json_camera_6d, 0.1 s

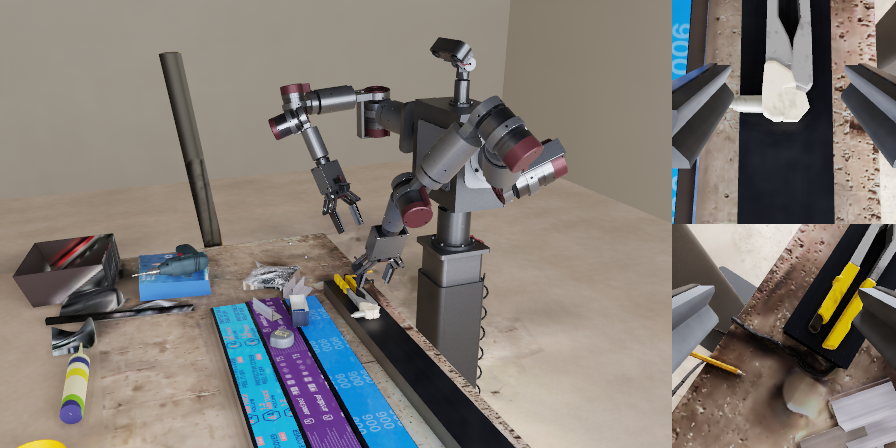R 44 12 1927, 39 92 1, -61 27 -74, 73. L 93 146 1707, -17 66 73, 94 -12 33, 61. Camera 865, 0 -94 -34
{"right": {"position": [0.044, 0.012, 1.927], "rotation": [0.685, -0.285, -0.670, -0.613, 0.272, -0.742], "gripper": 0.073}, "left": {"position": [0.093, 0.146, 1.707], "rotation": [-0.304, -0.740, 0.601, 0.938, -0.121, 0.326], "gripper": 0.061}}

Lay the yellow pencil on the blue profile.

{"right": {"position": [0.040, -0.001, 1.934], "rotation": [0.733, -0.306, -0.608, -0.536, 0.290, -0.793], "gripper": 0.074}, "left": {"position": [0.095, 0.137, 1.691], "rotation": [-0.293, -0.747, 0.597, 0.940, -0.113, 0.321], "gripper": 0.062}}
